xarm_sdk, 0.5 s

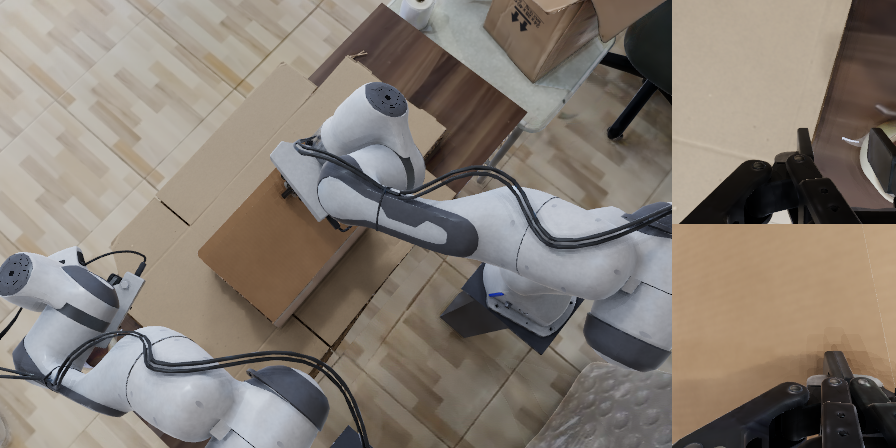R 468 -57 306, 27 44 -86, 96 -16 22, 0. L 588 345 171, -16 -1 -99, -27 96 3, 39. Camera 180 131 1375, 16 -18 -97, -75 -66 0
right.set_servo_cartesian([467.9, -57.4, 305.7, 165.9, -27.8, 87.0])
right.set_gripper_position(0)
left.set_servo_cartesian([587.5, 344.5, 170.6, 178.3, -8.9, -164.2])
left.set_gripper_position(376)

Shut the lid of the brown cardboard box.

right.set_servo_cartesian([515.9, -45.9, 227.9, 172.2, -29.1, 90.5])
left.set_servo_cartesian([617.7, 388.9, 149.1, 179.2, -3.4, -163.0])
left.set_gripper_position(373)
